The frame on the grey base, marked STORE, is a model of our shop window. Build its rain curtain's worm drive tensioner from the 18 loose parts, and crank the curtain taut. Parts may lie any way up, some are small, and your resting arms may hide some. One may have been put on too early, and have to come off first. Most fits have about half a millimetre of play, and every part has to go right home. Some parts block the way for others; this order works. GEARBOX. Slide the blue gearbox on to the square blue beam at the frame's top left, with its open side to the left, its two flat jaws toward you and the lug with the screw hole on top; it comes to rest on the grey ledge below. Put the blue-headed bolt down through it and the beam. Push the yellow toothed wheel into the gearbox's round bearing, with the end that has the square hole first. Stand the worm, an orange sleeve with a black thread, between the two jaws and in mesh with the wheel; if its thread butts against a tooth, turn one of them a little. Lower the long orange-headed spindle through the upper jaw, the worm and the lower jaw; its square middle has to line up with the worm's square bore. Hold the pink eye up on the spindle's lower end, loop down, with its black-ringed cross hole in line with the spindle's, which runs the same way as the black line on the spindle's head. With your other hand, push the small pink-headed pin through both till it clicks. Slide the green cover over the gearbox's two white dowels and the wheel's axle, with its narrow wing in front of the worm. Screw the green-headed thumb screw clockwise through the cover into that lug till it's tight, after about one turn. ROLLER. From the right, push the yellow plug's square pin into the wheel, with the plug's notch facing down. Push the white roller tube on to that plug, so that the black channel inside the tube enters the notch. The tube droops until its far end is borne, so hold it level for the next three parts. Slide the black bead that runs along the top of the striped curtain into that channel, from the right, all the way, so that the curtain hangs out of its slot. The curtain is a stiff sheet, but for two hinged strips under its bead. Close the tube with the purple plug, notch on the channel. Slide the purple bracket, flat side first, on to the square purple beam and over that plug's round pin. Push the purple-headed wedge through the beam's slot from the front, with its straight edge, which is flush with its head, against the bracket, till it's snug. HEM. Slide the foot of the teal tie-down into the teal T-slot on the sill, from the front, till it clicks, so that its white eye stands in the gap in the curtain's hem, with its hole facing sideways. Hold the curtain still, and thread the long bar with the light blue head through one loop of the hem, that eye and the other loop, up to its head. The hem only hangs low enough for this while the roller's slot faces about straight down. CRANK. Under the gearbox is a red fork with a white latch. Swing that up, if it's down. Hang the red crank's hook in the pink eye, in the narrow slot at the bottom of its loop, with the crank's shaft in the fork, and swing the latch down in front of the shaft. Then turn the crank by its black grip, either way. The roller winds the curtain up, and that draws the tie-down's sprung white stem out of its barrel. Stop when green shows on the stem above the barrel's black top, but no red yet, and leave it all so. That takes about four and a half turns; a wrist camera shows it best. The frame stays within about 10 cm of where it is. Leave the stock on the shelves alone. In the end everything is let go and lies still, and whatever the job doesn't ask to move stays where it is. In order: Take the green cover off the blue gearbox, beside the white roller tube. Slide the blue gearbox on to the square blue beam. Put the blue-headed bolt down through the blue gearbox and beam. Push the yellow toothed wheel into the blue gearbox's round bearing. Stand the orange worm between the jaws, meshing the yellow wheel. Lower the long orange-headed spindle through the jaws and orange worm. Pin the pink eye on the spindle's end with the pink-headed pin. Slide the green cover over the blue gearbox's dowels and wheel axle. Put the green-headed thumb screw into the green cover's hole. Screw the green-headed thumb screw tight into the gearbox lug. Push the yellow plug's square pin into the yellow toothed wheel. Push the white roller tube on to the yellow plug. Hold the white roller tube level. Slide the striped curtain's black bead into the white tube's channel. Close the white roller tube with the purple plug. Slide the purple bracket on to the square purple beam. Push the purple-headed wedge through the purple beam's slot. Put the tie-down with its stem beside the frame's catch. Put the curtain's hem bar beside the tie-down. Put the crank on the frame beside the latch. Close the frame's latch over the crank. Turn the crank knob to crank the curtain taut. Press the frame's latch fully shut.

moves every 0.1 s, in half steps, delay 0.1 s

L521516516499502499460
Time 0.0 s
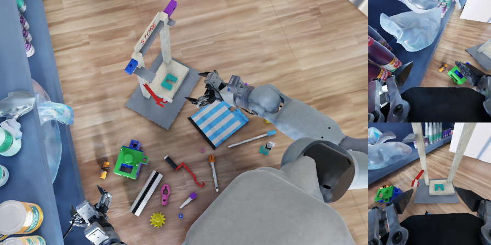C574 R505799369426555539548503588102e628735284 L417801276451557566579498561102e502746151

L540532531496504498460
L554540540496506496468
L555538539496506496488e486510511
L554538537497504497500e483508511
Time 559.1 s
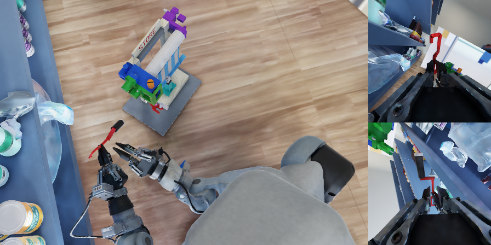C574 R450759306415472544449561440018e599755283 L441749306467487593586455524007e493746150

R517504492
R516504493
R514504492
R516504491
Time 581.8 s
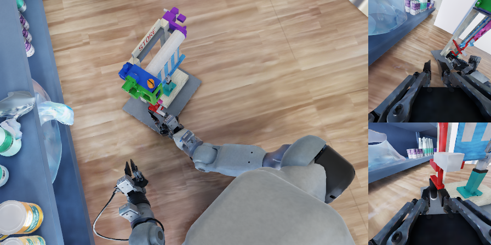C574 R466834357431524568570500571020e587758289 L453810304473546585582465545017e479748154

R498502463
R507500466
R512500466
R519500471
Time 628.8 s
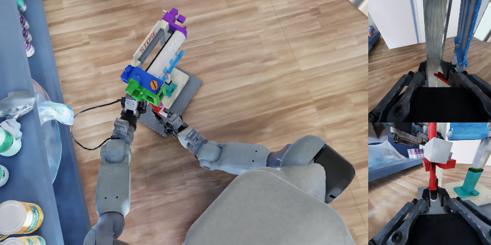C574 R470835358429524566568500573019e589758289 L463812378525526594597500475032e452746230

R486498485 L500504500
R486500485 L500504500
R488500487 L500504500
R488498487 L500504500
R486498485 L500504500
R486500485 L500504500
R488500487 L500504500
R488498487 L500504500
R488498487 L500504500
R488500487 L500504500
R489500488 L500504500
R488498490 L500504500
R488498490 L500504500
R489498488 L500504500
R489498488 L500504500
R488498490 L500504500
R488498490 L500504500
R483498485 L500504500
R478498482 L500504500
R485498475 L500504500
R494498470 L500504500
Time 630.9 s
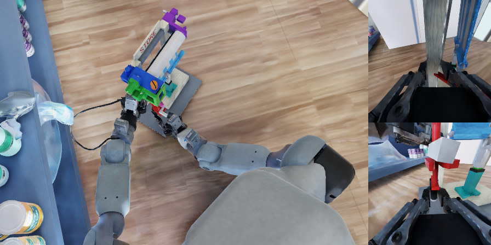C574 R469835358429524566568500573019e589758289 L463812378525526594597500475032e452746230

R497498473 L500504500
R485498475 L500504500
R478498474 L500504500
R473498471 L500504500
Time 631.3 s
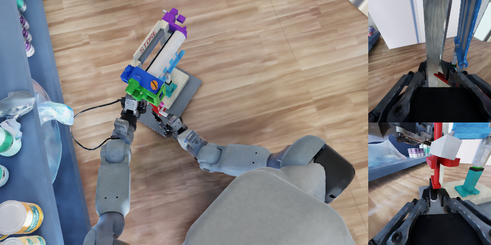C574 R470835357430524567569499573019e589758288 L463812378525526594597500475032e452746230

R474498472499494501490 L500504500
R480498467499494501490 L500504500
R485498467499494501490 L500504500
R490498469 L500504500
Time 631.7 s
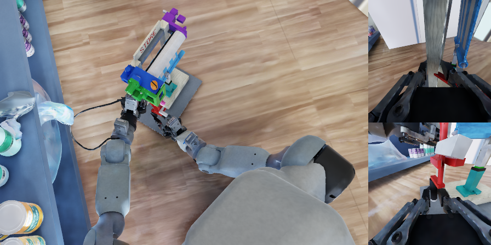C574 R469835355429524567568499573019e589758288 L463812378525526594597500475032e452746230

R489498474 L500504500
R491498478e503498506 L500504500
R492498480e503498506 L500504500
R491498481 L500504500
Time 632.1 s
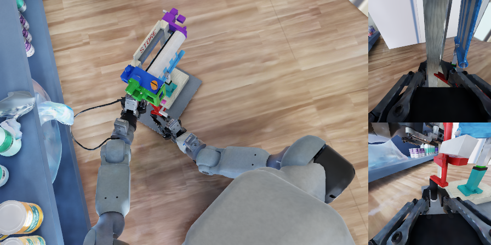C574 R469835354429525566568500573019e589758288 L463812378525526594597500475032e452746230

R492498483 L500504500
R492498483 L500504500
R492498483 L500504500
R492498483 L500504500
R492498483 L500504500
R492498483 L500504500
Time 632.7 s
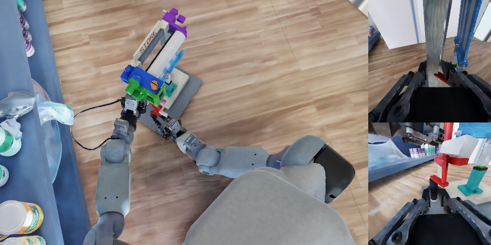C574 R468835354429524566568500573019e589758289 L463812378525526594597500475032e452746230

R492498486 L500504500
R493498487 L500504500
R493498487 L500504500
R493498487 L500504500
R493498487 L500504500
R493498487 L500504500
R493498487 L500504500
R495498489 L500504500
R493498490 L500504500
R493498490 L500504500
R493498490 L500504500
R491498481 L500504500
R488498476 L500504500
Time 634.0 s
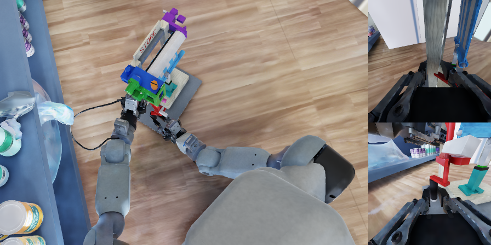C574 R468835353429524566568500574019e589758288 L463812378525526594597500475032e452746230

R497498476 L500504500
R506498478 L500504500
R508498482 L500504500
R502498482 L500504500
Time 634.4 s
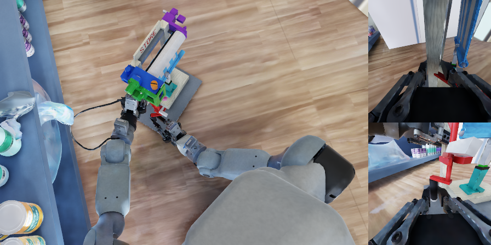C574 R469835350428524565567500574019e590758288 L463812378525526594597500475032e452746230

R498498486 L500504500
R493498484 L500504500
R493498487 L500504500
R499498487 L500504500
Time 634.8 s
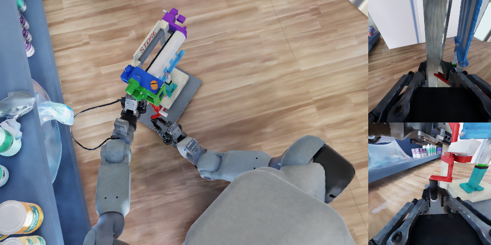C574 R469835349428524566568500574019e591757287 L463812378525526594597500475032e452746230

R503498486 L500504500
R505500487 L500504500
R502500490 L500504500
R500500494 L500504500
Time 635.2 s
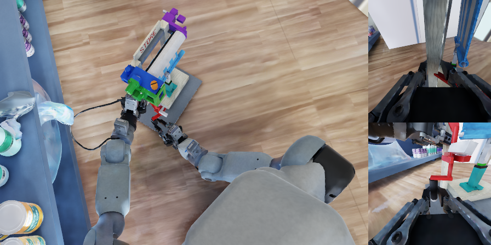C574 R470834348428524565567500574019e591757286 L463812378525526594597500475032e452746230

R499500496 L500504500
R499500496 L500504500
L500504500
L500504500
L500504500
L500504500
L500504500
L500504500
L500504500
L500504500
L500504500
R500500492 L500504500
R502500484 L500504500
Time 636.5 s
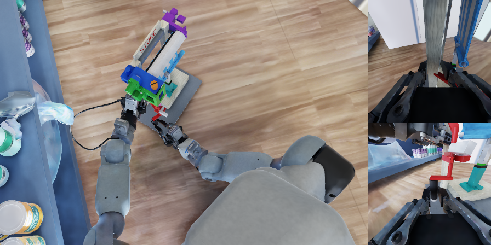C574 R470834347428524565567500574019e592757286 L463812378525526594597500475032e452746230

R510500490 L500504500
R514500498 L500504500
R511500500 L500504500
R509500497 L500504500
